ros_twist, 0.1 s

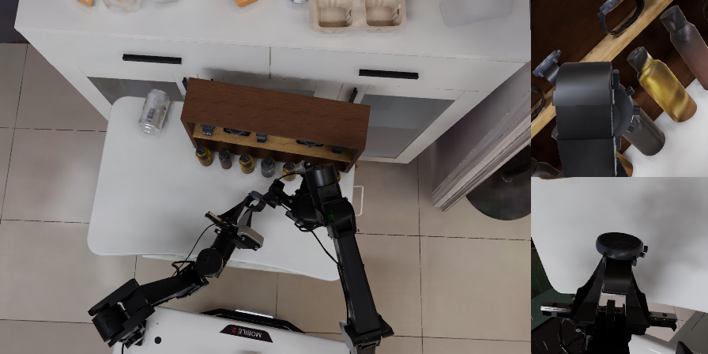R 362 -22 227, 4 61 -79, -23 -76 -60, 80. L 364 53 122, 94 -34 -7, -30 -73 -61, 21. Camera 171 -27 1394, 21 4 -98, 18 -98 0

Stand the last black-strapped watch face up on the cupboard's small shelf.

right_twist: {linear: {x: 0.006, y: 0.005, z: 0.001}, angular: {x: 0.00, y: 0.00, z: 0.00}}
right_gripper: {position: 0.079}
left_twist: {linear: {x: -0.005, y: -0.031, z: -0.006}, angular: {x: -0.07, y: -0.24, z: 0.03}}
left_gripper: {position: 0.000}
